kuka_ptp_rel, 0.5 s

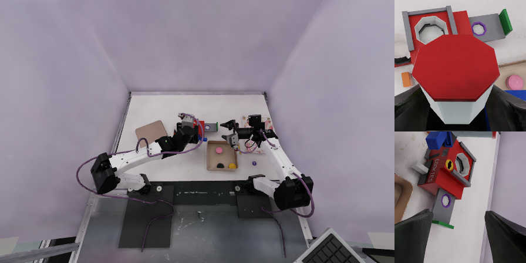R joints 9 65 51 -35 -60 -101, 264 -133 226, 20 90 -38, 61 19 77, 61. L joints -57 75 55 -14 -33 -29, 269 39 202, 84 -28 -47, -25 -96 13, 63. Camera -164 14 945, 51 -1 -86, 0 -100 1

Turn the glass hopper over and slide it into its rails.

R: PTP_REL {A1 -1.32, A2 14.64, A3 9.23, A4 1.78, A5 -4.65, A6 15.73}
R: GRIP(47.2)
L: PTP_REL {A1 -0.30, A2 0.88, A3 -12.01, A4 25.10, A5 -3.79, A6 11.71}
L: GRIP(43.1)
